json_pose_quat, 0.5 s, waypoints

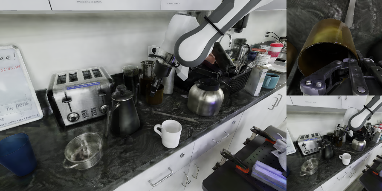R 525 297 110, 25 20 -95, -65 76 -1, 7. Camera 45 633 434, 75 -44 -49, -52 -85 -3
{"arm": {"position": [0.525, 0.297, 0.110], "rotation": [0.153, -0.340, 0.926, 0.051], "gripper": 0.007}}

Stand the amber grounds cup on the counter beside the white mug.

{"arm": {"position": [0.368, 0.437, 0.185], "rotation": [0.148, -0.335, 0.929, 0.050], "gripper": 0.000}}
